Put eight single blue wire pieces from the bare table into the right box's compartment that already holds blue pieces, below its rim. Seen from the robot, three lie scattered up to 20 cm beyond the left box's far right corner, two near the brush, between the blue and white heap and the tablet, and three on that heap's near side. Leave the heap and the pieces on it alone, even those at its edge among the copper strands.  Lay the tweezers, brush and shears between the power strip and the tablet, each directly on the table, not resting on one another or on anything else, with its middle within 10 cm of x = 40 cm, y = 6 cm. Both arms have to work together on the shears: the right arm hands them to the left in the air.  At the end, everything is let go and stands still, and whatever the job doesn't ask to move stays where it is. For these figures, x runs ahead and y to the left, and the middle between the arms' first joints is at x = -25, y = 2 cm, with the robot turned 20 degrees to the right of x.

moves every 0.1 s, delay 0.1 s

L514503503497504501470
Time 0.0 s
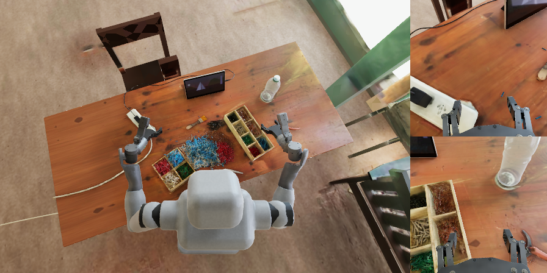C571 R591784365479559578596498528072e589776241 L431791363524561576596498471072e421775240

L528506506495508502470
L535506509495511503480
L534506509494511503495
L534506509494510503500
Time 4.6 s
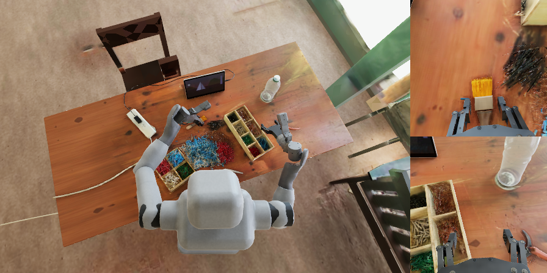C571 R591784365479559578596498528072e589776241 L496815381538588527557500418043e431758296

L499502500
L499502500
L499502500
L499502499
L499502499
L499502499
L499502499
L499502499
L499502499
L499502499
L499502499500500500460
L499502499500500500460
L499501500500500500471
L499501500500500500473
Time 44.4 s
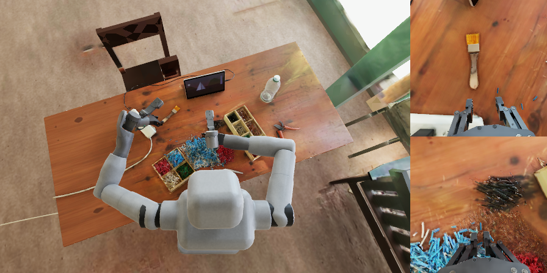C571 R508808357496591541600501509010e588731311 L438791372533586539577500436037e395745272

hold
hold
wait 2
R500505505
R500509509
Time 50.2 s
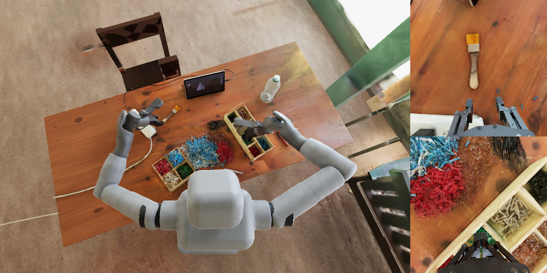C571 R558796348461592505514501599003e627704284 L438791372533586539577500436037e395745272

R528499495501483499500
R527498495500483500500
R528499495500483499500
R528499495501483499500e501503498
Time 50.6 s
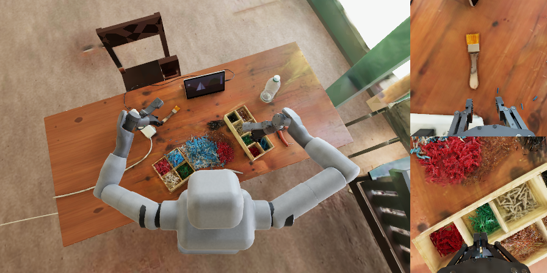C571 R568796345461592496490500599003e628703283 L438791372533586539577500436037e395745272

R527499495501482499500e501504499
R527501495500483500500
R525504495500484500500
R523506495501485499500
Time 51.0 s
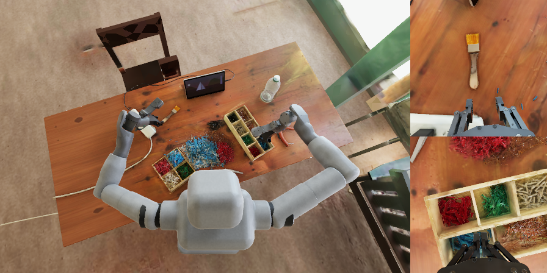C571 R579797343464592486463500593003e628704283 L438791372533586539577500436037e395745272

R517512496500489499500
R511516498500493500500
R506512498500496500500
R501510499e496496507
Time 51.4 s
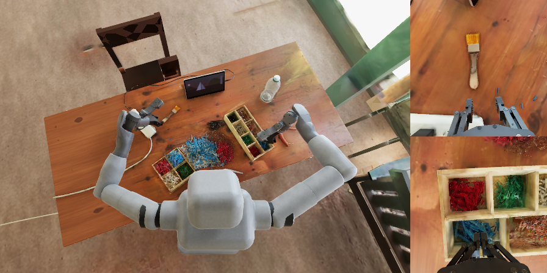C571 R586801341468593481450500586003e627705285 L438791372533586539577500436037e395745272

R498510500e495495508
R500509499
R500507500
R499507500
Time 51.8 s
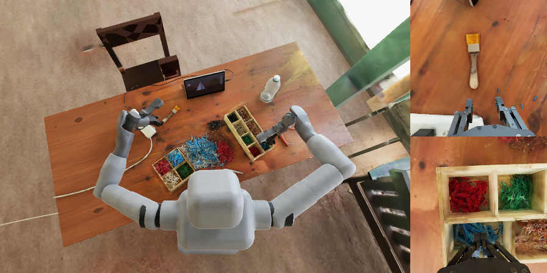C571 R585806341468593481449500586003e625705287 L438791372533586539577500436037e395745272

R499507500
R499507500
R500507500500499500500
R500504500
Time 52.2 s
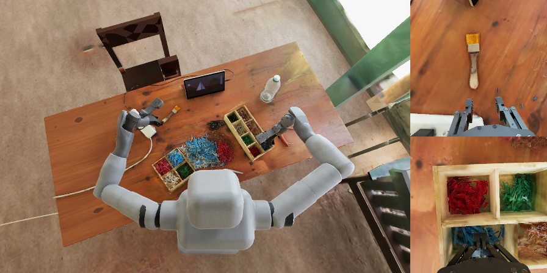C571 R585808340468593481449500586003e625705288 L438791372533586539577500436037e395745272

hold
hold
hold
hold
R500500500500500500514
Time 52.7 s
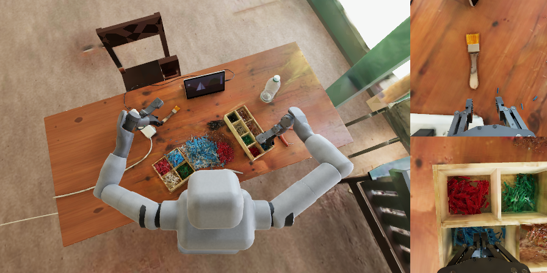C571 R585809340468593481449500586003e625706288 L438791372533586539577500436037e395745272

R500500500500500500509
R500500500500500500505
hold
hold
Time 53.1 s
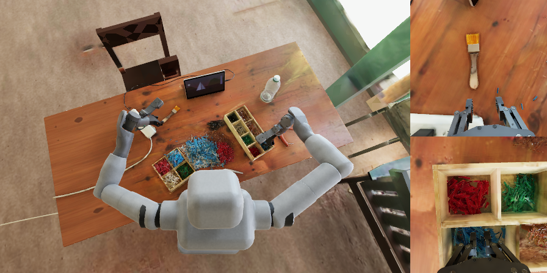C571 R585809340468593481449500586012e625705288 L438791372533586539577500436037e395745272

hold
R499478500
R499456499
R493462500502496501500
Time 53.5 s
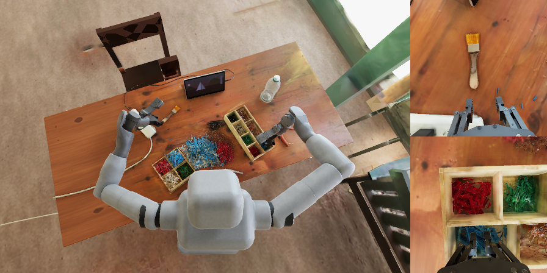C571 R585801339468593479448501586012e625704287 L438791372533586539577500436037e395745272

R488480496502492500500
R479493486500486499500
R472496482500482500500
R469498479501481500500
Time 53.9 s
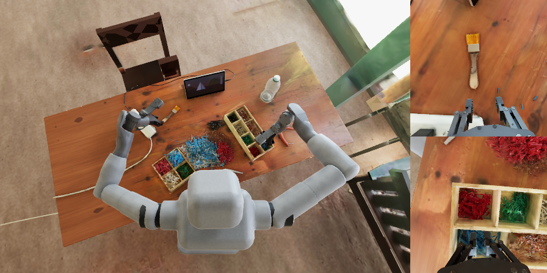C571 R580796336472593476437500577012e626700286 L438791372533586539577500436037e395745272

R470498479501481500500e492489510
R469498479500480500500e490488513
R471499479501480499500
R471500479501481500500
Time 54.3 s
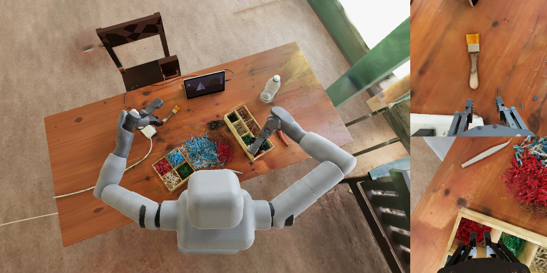C571 R567796326481594470416500554012e622697291 L438791372533586539577500436037e395745272

R470501479500481500500
R470503480501481500500
R470506479501480500500
R470507478500480500500e478495521
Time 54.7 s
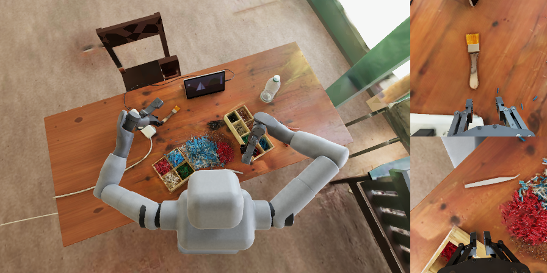C571 R557797318489594468405500532012e617697296 L438791372533586539577500436037e395745272

R470507478500481500500e476495522
R473507479500481499500
R472507479500481500500
R470507478501481501500
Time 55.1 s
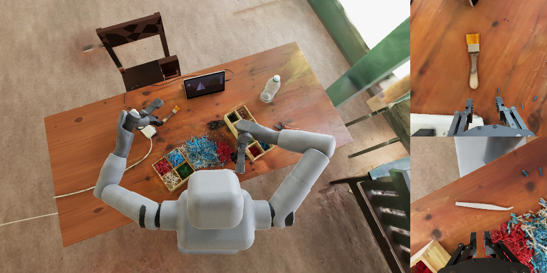C571 R545800310499594467400501505012e607696304 L438791372533586539577500436037e395745272

R470507478501481500500
R470507478500481500500
R471507478500481500500
R483504486500489500500e475496511
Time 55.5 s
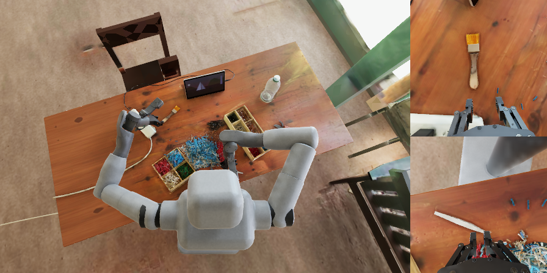C571 R532804300509595469403501474012e593697312 L438791372533586539577500436037e395745272

R485503488500490501500e476495509
R485504490501488500500
R483504487500488500500
R490503492500493500500
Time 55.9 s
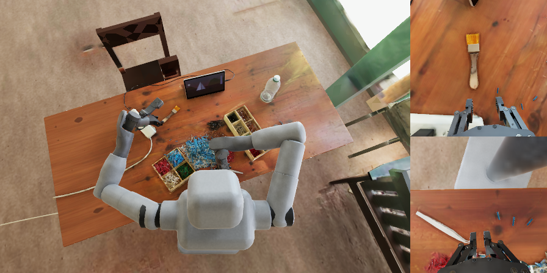C571 R526806295513595471408500460012e584698315 L438791372533586539577500436037e395745272

R492502495500495500500
R491502495500494500500
R491502494501494500500e484497503
R493502495501496500500e486496502
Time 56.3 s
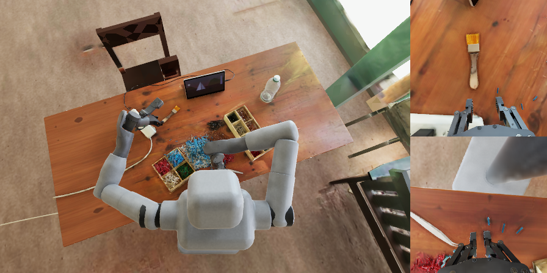C571 R523806292514595472411500454012e579699317 L438791372533586539577500436037e395745272

R495501496500496500500
R495501497500496500500
R495501497500496500500
R494501496500497500500
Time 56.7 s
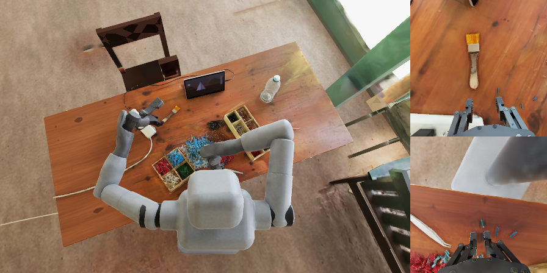C571 R521807290516595473415500448012e574698317 L438791372533586539577500436037e395745272

R496501497501498500500
R498500499
hold
hold
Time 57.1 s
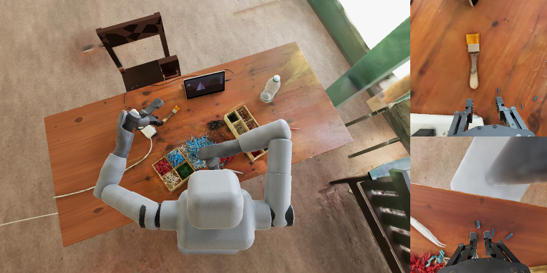C571 R520807290517595474416500446012e572699318 L438791372533586539577500436037e395745272

hold
R502507497
R504512495
R505513493
R503508495
R502507497499499500500
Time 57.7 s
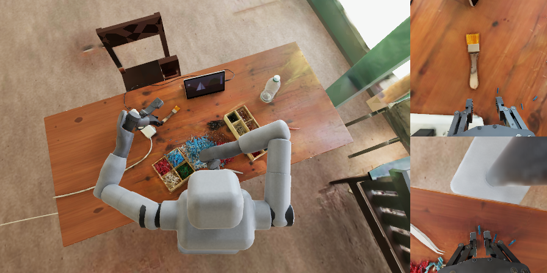C571 R521811288517595475416500446012e572701318 L438791372533586539577500436037e395745272

R501507498
R502508498e504512500
R501507498e505512500
R500507498
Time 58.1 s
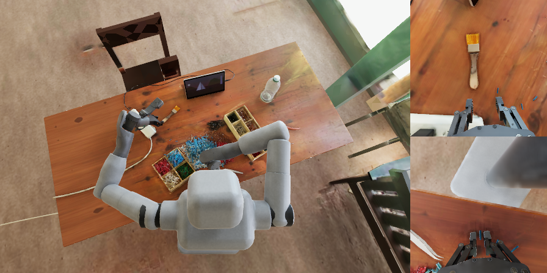C571 R522814287517595474416500445012e573704318 L438791372533586539577500436037e395745272

R501507499
R501505500
R501503500
R501502500
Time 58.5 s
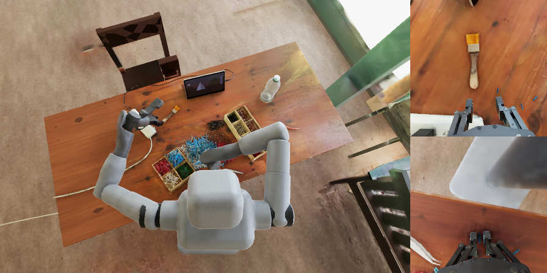C571 R521816287517595474416500445011e573706318 L438791372533586539577500436037e395745272

R501502500
R501502500
R501502500
R501502500
R501502500
R501502500
R501502500
R501502500
R501502500
R501502500
R501502500
R501502500500501500495
R501502500500501500495
R502502501500500499495
hold
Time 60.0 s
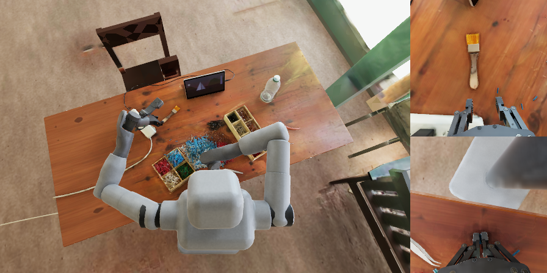C571 R521816287516595474416500446003e573706318 L438791372533586539577500436037e395745272

hold
hold
hold
R501501500500500500506
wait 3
R505489503500503500500
R510478507500506500500
R518471516500513500500
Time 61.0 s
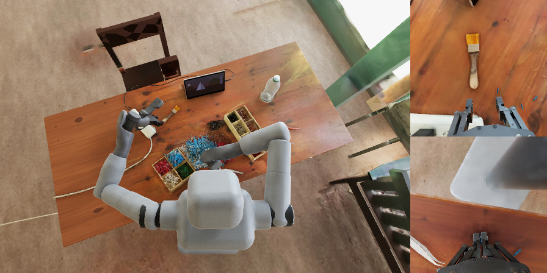C571 R523814288517595473415500448003e576704317 L438791372533586539577500436037e395745272

R525468522500518500500
R528469525501519500500
R528471523501518500500
R527479522500518500500
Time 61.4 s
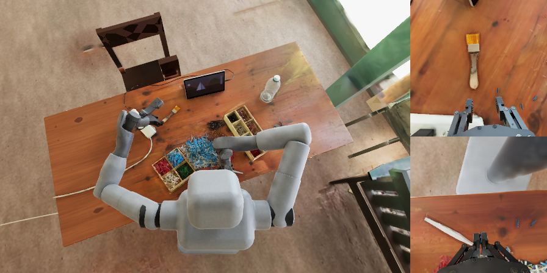C571 R533802296510595469404500471003e591695313 L438791372533586539577500436037e395745272

R527485522500518500500
R528492522500519500500
R528496523500519500500
R528499523499519500500
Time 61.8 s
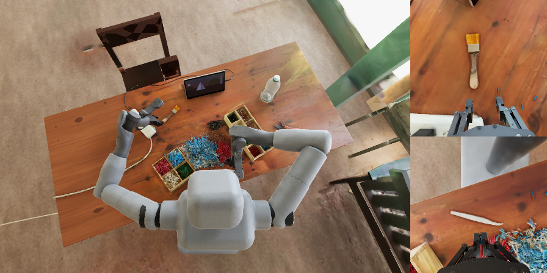C571 R543797305501594467400500497003e605691305 L438791372533586539577500436037e395745272

R528499523499519501500
R529499522500520501500
R529499522500520500500
R528499523500519500500
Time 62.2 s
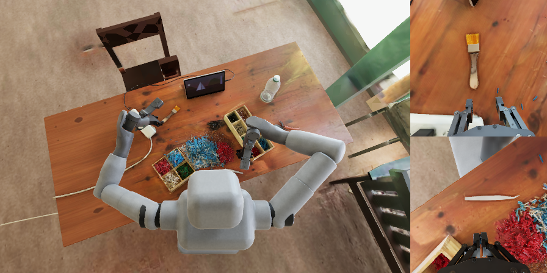C571 R555797314491594466403500524003e614692298 L438791372533586539577500436037e395745272

R528499523500519500500e517510483
R529499523499520500500e517512483
R527500522499520501500
R527500523500519501500
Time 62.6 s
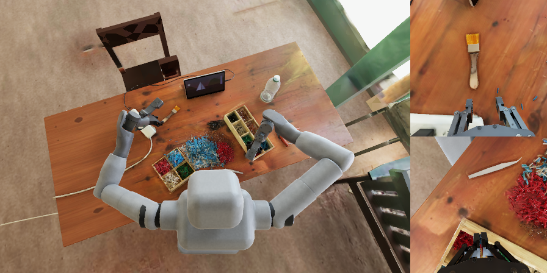C571 R567796325481593469415501553003e621696291 L438791372533586539577500436037e395745272

R528500522500519501500
R529500522500520501500
R529500522500520500500
R527502520500517500500
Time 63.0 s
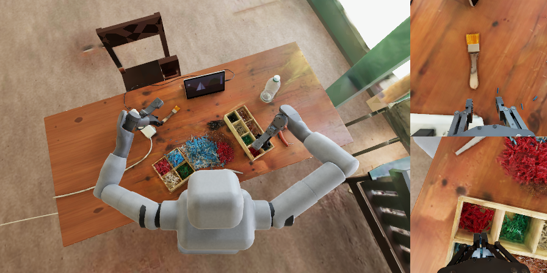C571 R578796335473593476434500575003e624698288 L438791372533586539577500436037e395745272

R524504518500515501500
R516511512499511501500
R510516507500507500500
R504512503500503500500e501510501
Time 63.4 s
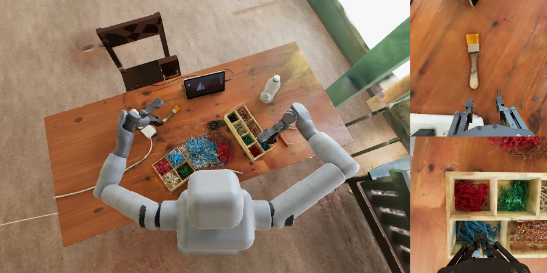C571 R585800340468593480446500584003e625700287 L438791372533586539577500436037e395745272

R501511501e501510501
R498511501
R498511499
R497508500500501500500
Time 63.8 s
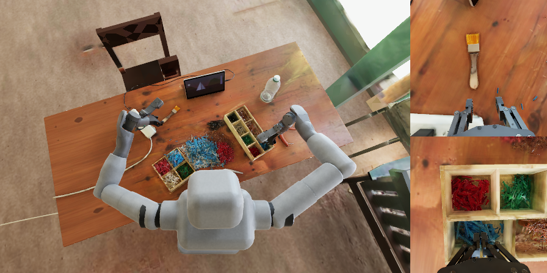C571 R586805340468593480447500585003e625703288 L438791372533586539577500436037e395745272

R498506500
R498506501
R499507501
R499507500
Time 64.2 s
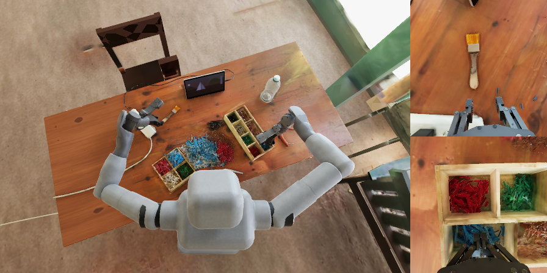C571 R585807341468593480448500586003e624704289 L438791372533586539577500436037e395745272

R499504499
R499501500
hold
hold
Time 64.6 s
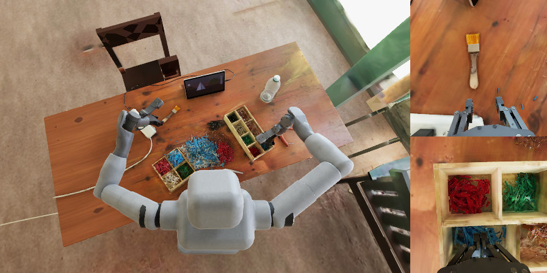C571 R585809340468593480448500586003e624704289 L438791372533586539577500436037e395745272

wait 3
R499500500500500501514
R499500500500500501509
R500500501500501500505
hold
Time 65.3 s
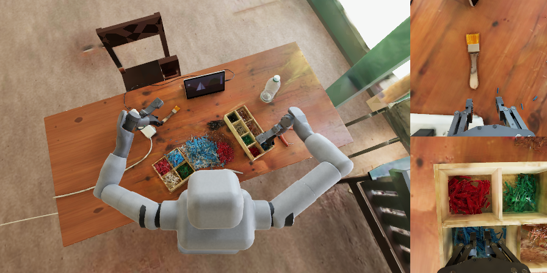C571 R585809340468593480448500586012e624704289 L438791372533586539577500436037e395745272

hold
hold
R499478500
R498456500
